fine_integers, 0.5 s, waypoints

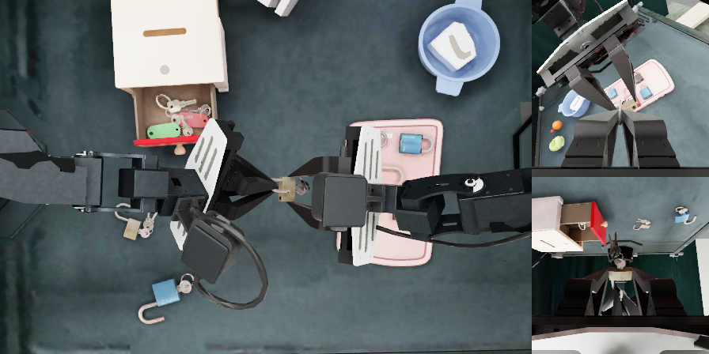R -32 -18 196, 5 81 -59, -100 7 0, 29. L -27 15 219, -6 -83 -55, -79 37 -48, 1. Camera -2 16 869, -2 0 -100, -1 -100 0
-3229,-1793,19647,-15883,17062,8102,2889,-2729,1538,21940,10358,-21814,11319,124

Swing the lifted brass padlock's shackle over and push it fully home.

-3194,-1791,19648,-15833,17077,8122,0,-3019,2166,20898,-1115,-27404,14693,0
